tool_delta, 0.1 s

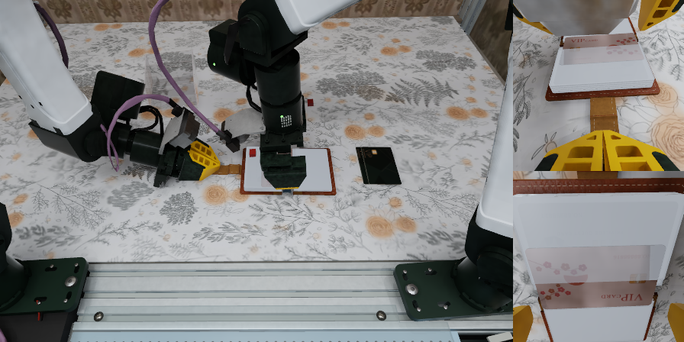R 40 420 372, 11 99 3, 3 -3 100, 93. L -85 444 377, 93 37 -3, -5 4 -100, 0. Camera 457, -2 77 63, 100 2 0

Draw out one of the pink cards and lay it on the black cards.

R501500514503496501501 L490508499499495494500
